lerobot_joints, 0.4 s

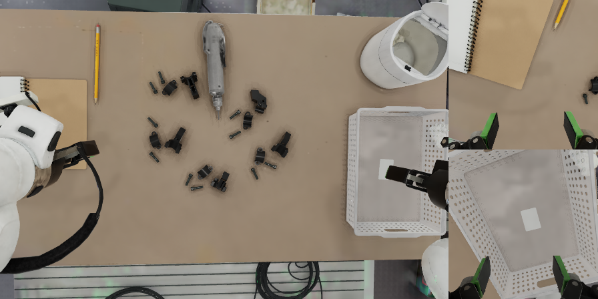R joints 2 -13 -4 -137 -1 125 18, 461 -429 127, 0 0 -100, -30 -95 0, 83. L joints -15 -2 -2 -123 1 121 -36, 507 263 134, 0 0 -100, 35 -94 0, 83. Camera 557 -4 803, -5 -6 -100, 0 -100 6
{"right_j1.pos": 2.4, "right_j2.pos": -13.2, "right_j3.pos": -4.0, "right_j4.pos": -137.4, "right_j5.pos": -0.7, "right_j6.pos": 124.7, "right_j7.pos": 17.7, "right_grip.pos": 100, "left_j1.pos": -14.7, "left_j2.pos": -2.3, "left_j3.pos": -1.6, "left_j4.pos": -123.4, "left_j5.pos": 0.5, "left_j6.pos": 121.3, "left_j7.pos": -35.7, "left_grip.pos": 100}

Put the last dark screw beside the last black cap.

{"right_j1.pos": 2.4, "right_j2.pos": -13.2, "right_j3.pos": -4.0, "right_j4.pos": -137.4, "right_j5.pos": -0.7, "right_j6.pos": 124.7, "right_j7.pos": 17.7, "right_grip.pos": 100, "left_j1.pos": -14.6, "left_j2.pos": -2.8, "left_j3.pos": -1.5, "left_j4.pos": -124.1, "left_j5.pos": 0.5, "left_j6.pos": 121.5, "left_j7.pos": -35.4, "left_grip.pos": 100}
